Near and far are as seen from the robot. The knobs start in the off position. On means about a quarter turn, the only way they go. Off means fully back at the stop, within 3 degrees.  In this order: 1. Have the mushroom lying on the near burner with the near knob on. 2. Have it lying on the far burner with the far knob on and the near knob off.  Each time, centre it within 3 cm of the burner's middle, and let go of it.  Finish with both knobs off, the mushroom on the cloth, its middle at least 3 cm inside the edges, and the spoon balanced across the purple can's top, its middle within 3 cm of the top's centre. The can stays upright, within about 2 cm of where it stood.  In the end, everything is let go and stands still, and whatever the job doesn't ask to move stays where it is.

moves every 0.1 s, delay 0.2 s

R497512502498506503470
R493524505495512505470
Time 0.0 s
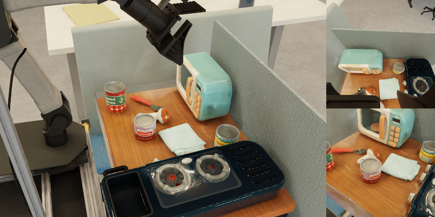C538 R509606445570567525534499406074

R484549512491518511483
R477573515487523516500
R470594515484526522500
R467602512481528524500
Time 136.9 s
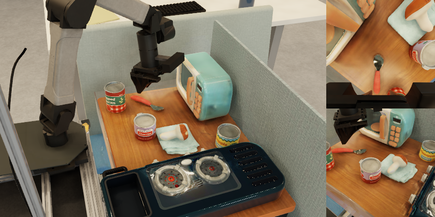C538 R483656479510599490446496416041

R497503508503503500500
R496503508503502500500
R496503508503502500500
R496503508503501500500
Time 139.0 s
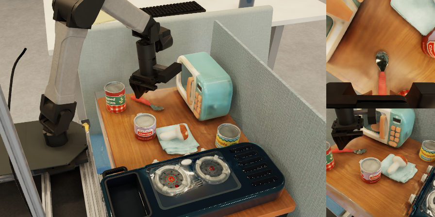C538 R482666482509599493443499418041

R502511498
R501511498
R501510497
R499510496
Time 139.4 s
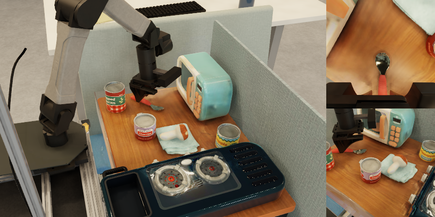C538 R482669482510599493443500418041

R499508496
R499507496498498501500
R500505496
R500505496
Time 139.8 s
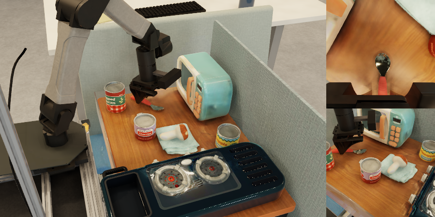C538 R482670482510599493443500418041

R500504496
R500504496
R500504497
R501502498
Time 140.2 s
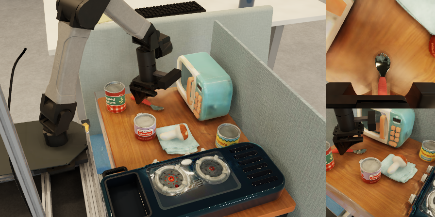C538 R482671482509599493444499417041

hold
hold
R500501499500500500495
R500501499500500500495
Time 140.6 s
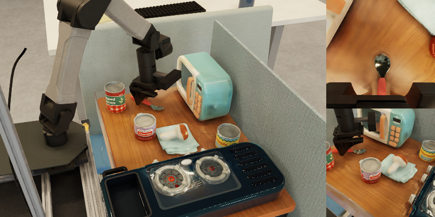C538 R482671481509599492445499417041

R500501499499500500492
R500501499499500500492
R500501499500500500495
R499500498499500501492
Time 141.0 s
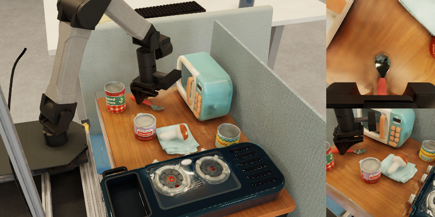C538 R482671482510599493445500417023

R499500499499500501492
R499500499499500500492
R498500498499500501492
R499500498499501501495
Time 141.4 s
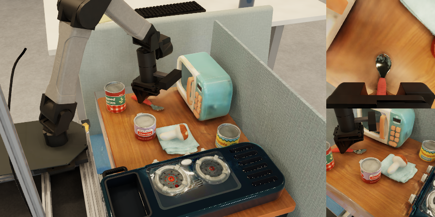C538 R482671482509599493445500416019

R499500498499501501495
R498500498499500501506
R498500498
R498500498
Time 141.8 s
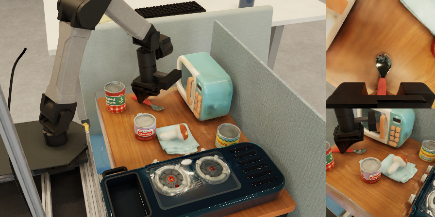C538 R482671482509599493445500416018

hold
R497489496498500501500
R495477494498500502500
R495465494
R501454499500500499500
R508441501504499496500
R511432501506498494500
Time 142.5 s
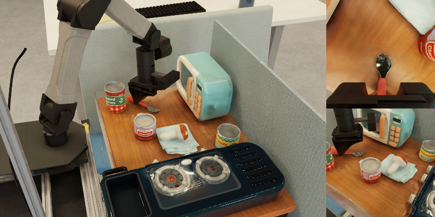C538 R478668478502599485446489417018

R514431490508494492500
R515436478508491492500
R514453459507486492500
R512468448506482493500
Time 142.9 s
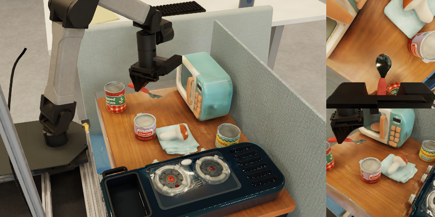C538 R481652476506599490448494415018

R506483439504480494500
R503492437503479496500
R505496446504480495500
R510497455505482493500
